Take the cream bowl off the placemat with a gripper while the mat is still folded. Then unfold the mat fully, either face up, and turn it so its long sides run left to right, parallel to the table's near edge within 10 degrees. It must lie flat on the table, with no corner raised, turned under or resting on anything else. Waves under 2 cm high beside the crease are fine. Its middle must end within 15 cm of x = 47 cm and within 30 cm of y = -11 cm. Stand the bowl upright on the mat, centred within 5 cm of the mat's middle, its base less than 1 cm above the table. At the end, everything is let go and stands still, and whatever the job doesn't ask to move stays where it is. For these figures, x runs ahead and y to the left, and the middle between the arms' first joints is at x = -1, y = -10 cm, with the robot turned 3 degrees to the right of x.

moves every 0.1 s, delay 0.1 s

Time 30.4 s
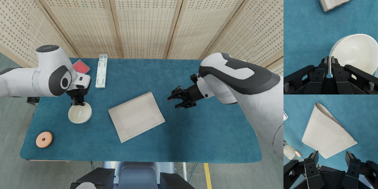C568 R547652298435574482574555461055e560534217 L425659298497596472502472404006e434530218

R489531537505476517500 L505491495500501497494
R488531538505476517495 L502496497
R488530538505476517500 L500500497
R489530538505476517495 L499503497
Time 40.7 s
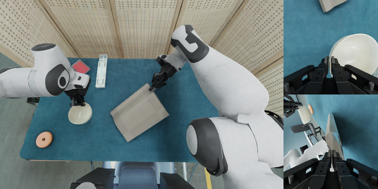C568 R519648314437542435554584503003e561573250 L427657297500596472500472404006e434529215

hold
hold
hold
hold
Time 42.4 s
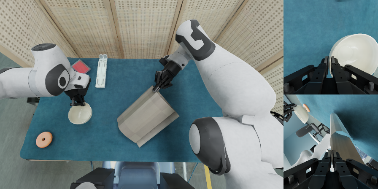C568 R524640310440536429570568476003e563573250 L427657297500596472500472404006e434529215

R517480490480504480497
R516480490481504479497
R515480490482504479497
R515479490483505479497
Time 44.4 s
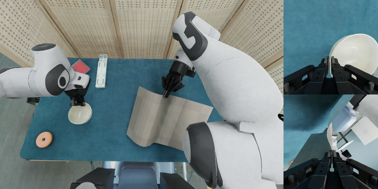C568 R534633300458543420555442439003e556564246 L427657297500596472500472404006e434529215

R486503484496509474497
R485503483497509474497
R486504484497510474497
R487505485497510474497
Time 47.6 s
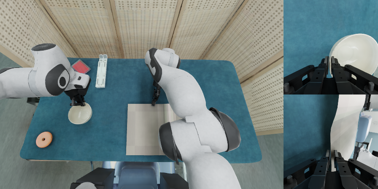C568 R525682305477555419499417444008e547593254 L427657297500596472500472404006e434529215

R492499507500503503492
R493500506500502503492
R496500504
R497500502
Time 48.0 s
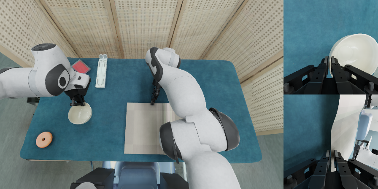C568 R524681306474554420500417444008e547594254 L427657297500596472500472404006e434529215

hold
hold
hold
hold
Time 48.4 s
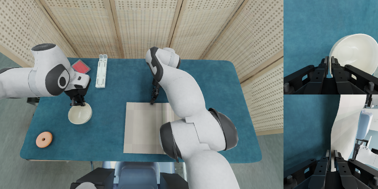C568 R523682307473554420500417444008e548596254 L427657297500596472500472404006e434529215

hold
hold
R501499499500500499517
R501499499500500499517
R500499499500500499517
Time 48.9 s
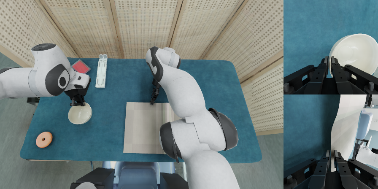C568 R523682307473554420500417444011e548596254 L427657297500596472500472404006e434529215

R500499499500500500511
hold
hold
hold
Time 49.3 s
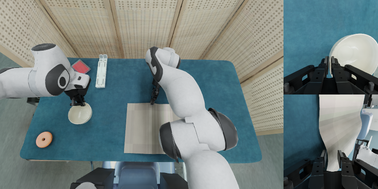C568 R523682307474554420499417444025e547596254 L427657297500596472500472404006e434529215

hold
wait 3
R506497509505500500500
R513494519510500500500
R523483522513500500500
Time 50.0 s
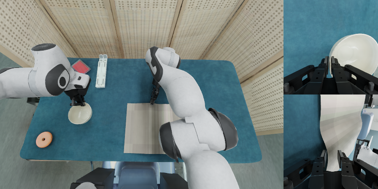C568 R523682308473556421499418442025e547595254 L427657297500596472500472404006e434529215

R532473519514499501500
R532470512513498501500
R537469503511498500500 L514501498
R539470496509497499500 L529502495
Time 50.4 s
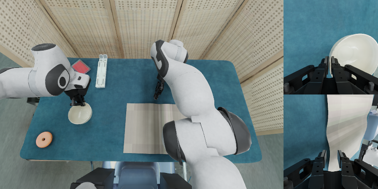C568 R530675316471566431498427431025e549586253 L427657297500596472500472404006e435529215

R542472491508496499500 L543502493
R532481490506496499500 L539502492
R535485487505496499500 L542502490
R538488486504496499500 L542502489
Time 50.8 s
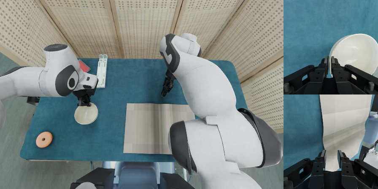C568 R541667316470572437497433426025e550574250 L436657297498596472500472404006e437529216

R545489485504495499500 L545502489
R537492487503496499500 L538501490501498497494
R539490488503496499500 L541501490502498497494
R541489488503496499500 L543501489502498497494
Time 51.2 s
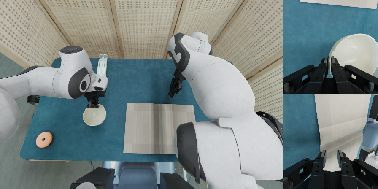C568 R551664314471574439497436423025e552567247 L447658295496596471499471404006e439529215

R547487488503496499500 L548502489502498496494
R538489490503496500500 L541501490502498496494
R540488490503497500500 L542501490502498496494
R542488489503496500500 L543501490502498497494
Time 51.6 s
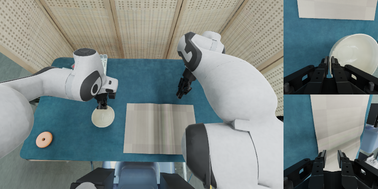C568 R561661312471576441497438422025e555562245 L457658293496596471499471404006e441529215

R547487488504496499500 L548502489502498497494
R538490490503496499500 L540502490501498496494
R539489490503496499500 L542503490501498496494
R540488490503496499500 L543504491501497496494
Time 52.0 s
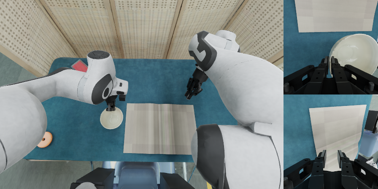C568 R573657309471578444497441419025e559558242 L470658291496596472499472404006e444529215

R546487490504496499500 L548505491501497496494
R538489491503496499500 L540504493501498496494
R540488491503496499500 L543504493501498496494
R542487490503496499500 L545504495501498496494
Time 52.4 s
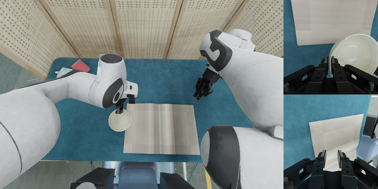C568 R583654308471580447497444417025e562555241 L479659289496596473499473404006e446529215

R546486490503496499500 L550504495500497496494
R538489491503496499500 L543503496500498496494
R526493494502496499500 L545503496500498496494
R514497496501496499500 L547504496500498496494
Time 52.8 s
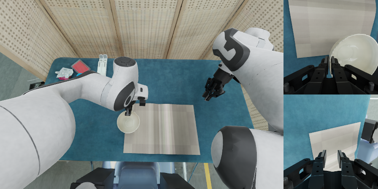C568 R595650305471581450497447415025e566553239 L491660287496596474499474404006e449530216

R506500497500496499500 L552504495500497496494
R504501498499495498500 L543503496500498496494
R504501498499495498500 L545504495499498496494
R504500499499495498500 L546505495499498496494
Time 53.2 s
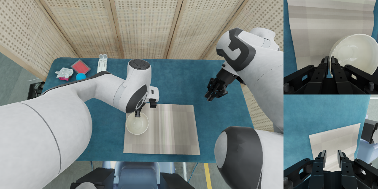C568 R596649305471582450497447415025e567553238 L503661285496597474499474403006e453532218

R503500499500496499500 L551506495499497496494
R503500500 L542505496499498496494
R502499501 L543510497499498496494
R502498500 L544514498499498497494
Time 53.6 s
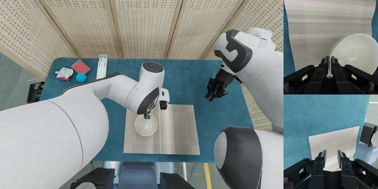C568 R597650305474582449500447415025e566553238 L514662283496597474499474403006e456534221

R501498500 L546516499500498497494
L540515500500498497494
L536515501500499497494
L529514502
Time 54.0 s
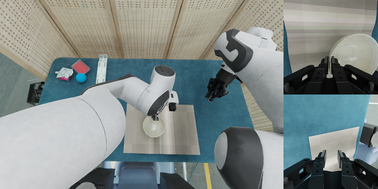C568 R597649305474582449500447415025e566552238 L525666282497596474500474404006e461538225

L525512503
L522511504
L520509504
L518507503
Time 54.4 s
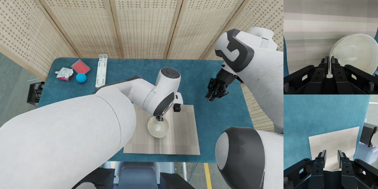C568 R597649305473582449500447415025e567552238 L530669282498596473500473404006e463541228

L516506503
L515505503
L514505503
L514505503
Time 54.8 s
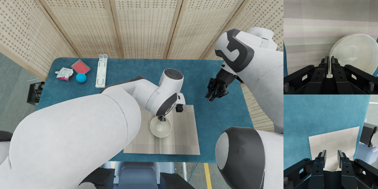C568 R597649305473582449500447415025e567552238 L534672282498596473500473404006e465543230

L512503503
L510502503
L507500503
L506500503
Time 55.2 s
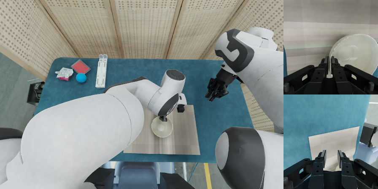C568 R597649305473582449500447415025e567552238 L536673282498596473500473404006e467544230

L505499502
L505499502
L505499501
L503499501
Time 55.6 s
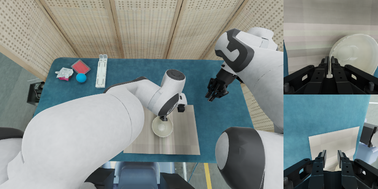C568 R597649305473582449500447415025e567552238 L537673283499596474500474404006e467545231

L502500500
hold
hold
hold
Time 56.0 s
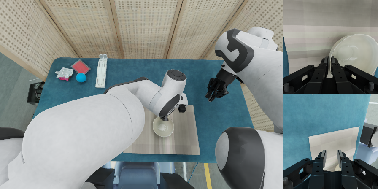C568 R597649305473582449500447415025e567552238 L537673283500597474500474403006e467545231

hold
hold
hold
hold
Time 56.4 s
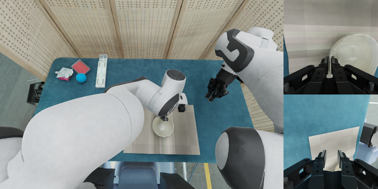C568 R597649305473582449500447415025e567552238 L537673283500597474500474403006e466545231

hold
L500503500
L500506500
L500507500
L500508500
L499509500
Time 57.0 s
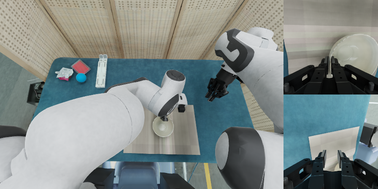C568 R597649305473582449500447415025e567552238 L537674283500597474500474403006e467545231

L499509500
L499509500
L499509501
L499509501
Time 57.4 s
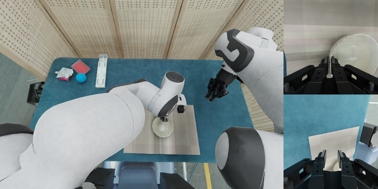C568 R597649304473582449500447415025e567552238 L537677283500596474500474404006e467546232

L499509501
L499509501
L499510501
L500500500
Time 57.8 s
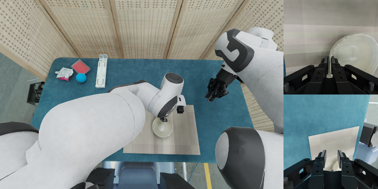C568 R597649304473582449500447415025e567552238 L537678283500596474500474404006e467547233

hold
hold
hold
L500500500500500500528
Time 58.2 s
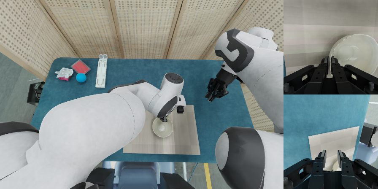C568 R597649304473582449500447415025e567552238 L538678283500596474500474404006e467547233

L500500500500500500528
L500500500500500500528
L500500500500500500516
hold
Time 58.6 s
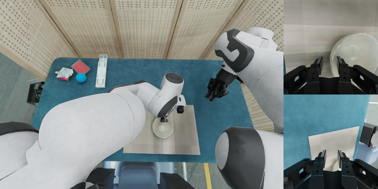C568 R597649304473582449500447415025e567552238 L538678283500596474500474404032e467547233

hold
hold
hold
hold
hold
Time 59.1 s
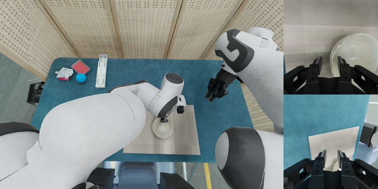C568 R597649304473582449500447415025e567552238 L538678283500597474500474403034e468547233

hold
hold
L500480505
L500460510
L493442513
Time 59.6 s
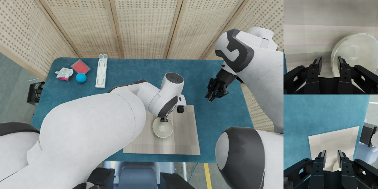C568 R597649304473582449500447415025e567552238 L538678284500597474500474403034e467547232

L485430513
L470429510
L458434506
L449441503
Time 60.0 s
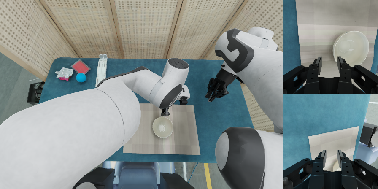C568 R597649304473582449500447415025e567552238 L535660289499597475501475403034e464542228

L444447500
L457465495
L472480490
L486492487
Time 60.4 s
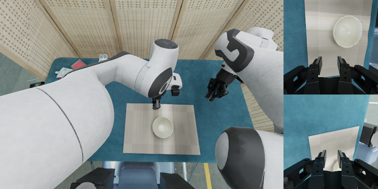C568 R597649304473582449500447415025e567552238 L524647293499597475501476403034e458535222

L494500486497502499500
L496501487497502499500
L497500488498502498500
L497498491
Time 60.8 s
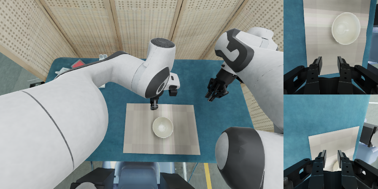C568 R597649304473582449500447415025e567552238 L521645292499597475501475403034e456534220

L497497494
L497496497
L498496499
L499498500
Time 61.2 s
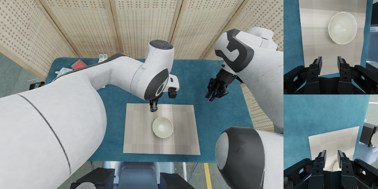C568 R597649304473582449500447415025e567552238 L520645290500596474499474404034e456533219

hold
L501502502
L501502502
L502502502
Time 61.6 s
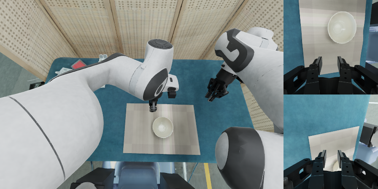C568 R597649304473582449500447415025e567552238 L520644290500597474499474403034e455532218

L502502502
L502502502
L501502501
L501502501
L501502501
L501502501
L501502501
L501502501
L501501501
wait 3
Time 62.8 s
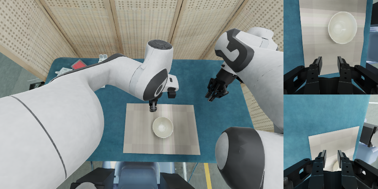C568 R597649304473582449500447415025e567552238 L520645290500597474499474403034e455532219

hold
hold
hold
hold
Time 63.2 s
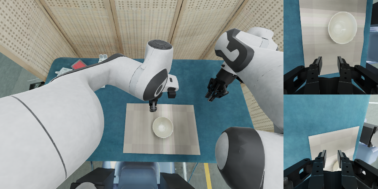C568 R597649304473582449500447415025e567552238 L520645290500597474499474403034e455532219

hold
hold
hold
hold
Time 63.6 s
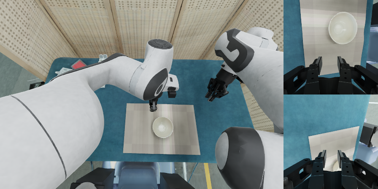C568 R597649304473582449500447415025e567552238 L520644290501597474499474403034e455532219

hold
hold
hold
hold
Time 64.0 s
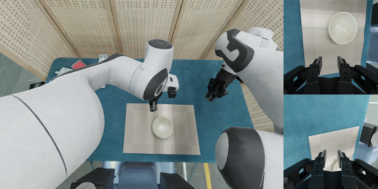C568 R597649304473582449500447415025e567552238 L520645290501597474499474403034e455533219

done
